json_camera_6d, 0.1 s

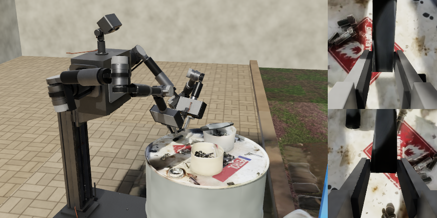R 50 117 1881, 31 68 67, 79 21 -57, 22. L 98 102 1936, -36 92 -14, -78 -21 58, 16. Camera 856, 0 -94 -34
{"right": {"position": [0.050, 0.117, 1.881], "rotation": [0.525, -0.706, 0.475, 0.794, 0.205, -0.573], "gripper": 0.022}, "left": {"position": [0.098, 0.102, 1.936], "rotation": [-0.507, -0.322, -0.799, -0.784, -0.214, 0.583], "gripper": 0.016}}

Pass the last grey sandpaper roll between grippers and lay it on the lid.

{"right": {"position": [0.050, 0.116, 1.881], "rotation": [0.525, -0.706, 0.475, 0.794, 0.205, -0.572], "gripper": 0.044}, "left": {"position": [0.098, 0.102, 1.936], "rotation": [-0.508, -0.321, -0.800, -0.784, -0.213, 0.583], "gripper": 0.000}}
